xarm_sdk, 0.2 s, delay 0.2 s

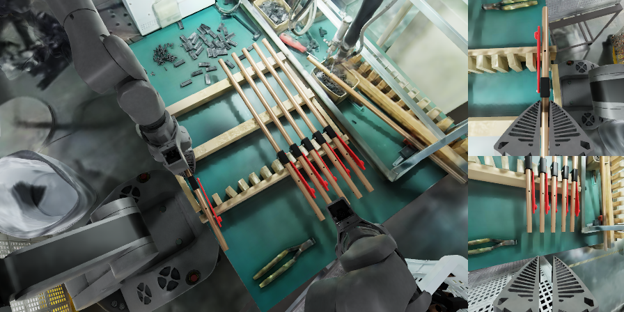R 606 -340 171, 36 -1 -93, 93 -2 36, 26. L 337 24 65, 2 -28 -96, -100 5 -3, 15. Camera 353 -215 850, 15 25 -96, 86 -51 0
right.set_servo_cartesian([606.0, -339.8, 170.8, 159.0, 0.3, 88.4])
right.set_gripper_position(182)
left.set_servo_cartesian([337.0, 23.6, 65.4, -178.0, -15.9, -93.5])
left.set_gripper_position(108)

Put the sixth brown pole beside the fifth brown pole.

right.set_servo_cartesian([605.9, -339.8, 170.9, 159.1, 0.2, 88.5])
right.set_gripper_position(188)
left.set_servo_cartesian([344.3, 21.6, 98.1, -177.7, -15.4, -93.6])
left.set_gripper_position(78)
